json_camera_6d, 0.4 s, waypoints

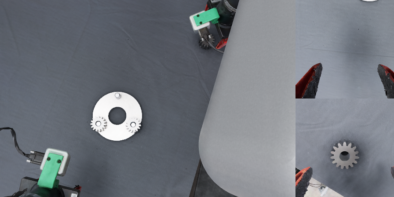R 182 -188 774, -18 26 95, -30 -93 19, 90. L -181 185 586, 3 2 100, 98 21 -4, 69. Camera 779, 0 -21 -98
{"right": {"position": [0.182, -0.188, 0.774], "rotation": [-0.937, 0.250, -0.244, -0.300, -0.934, 0.195], "gripper": 0.090}, "left": {"position": [-0.181, 0.185, 0.586], "rotation": [0.213, -0.977, 0.010, 0.976, 0.212, -0.037], "gripper": 0.069}}

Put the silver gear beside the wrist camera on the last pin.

{"right": {"position": [0.175, -0.171, 0.811], "rotation": [-0.937, 0.248, -0.245, -0.297, -0.935, 0.192], "gripper": 0.090}, "left": {"position": [-0.181, 0.185, 0.586], "rotation": [0.213, -0.977, 0.009, 0.976, 0.213, -0.037], "gripper": 0.070}}
